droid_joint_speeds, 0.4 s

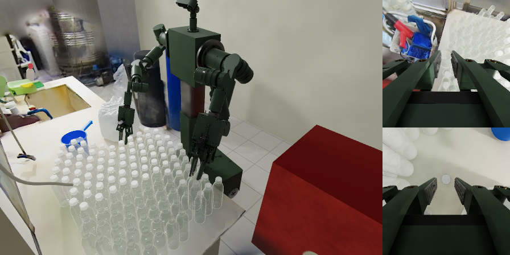R joints 158 -113 1 42 55 -68 -134, 581 20 70, 31 14 -94, 42 -91 0, 39. L joints -131 -67 73 -112 -9 128 -4, 517 710 339, 46 20 -87, 40 -92 0, 21. Torso joints 241. Base. Camera 857 1192 945, -46 -69 -56, -83 55 0

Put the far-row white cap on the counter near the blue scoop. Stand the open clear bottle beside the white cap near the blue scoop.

[-0.06, 0.02, 0.28, 0.17, -0.26, -0.23, 0.01, 0.51, -0.14, 0.04, 0.05, 0.04, -0.02, 0.09, -0.02, 0.82, 0.000, 0.000, 0.000, 0.000]
